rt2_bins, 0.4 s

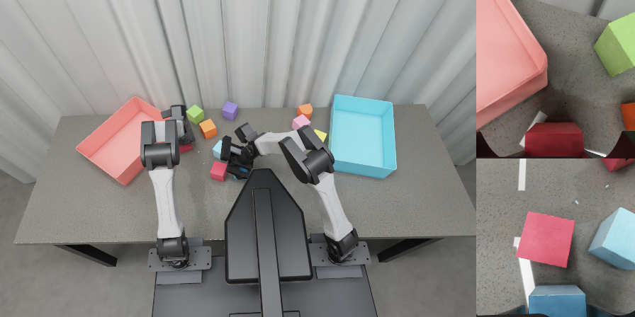R 359 47 36, 5 54 -84, 99 -10 0, 74. L 499 289 27, 49 20 -85, 36 -93 -1, 46. Camera -179 47 1062, 50 1 -87, -3 -100 -2

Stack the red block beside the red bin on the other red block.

0 134 133 149 134 120 127 1 132 128 149 128 120 127 151
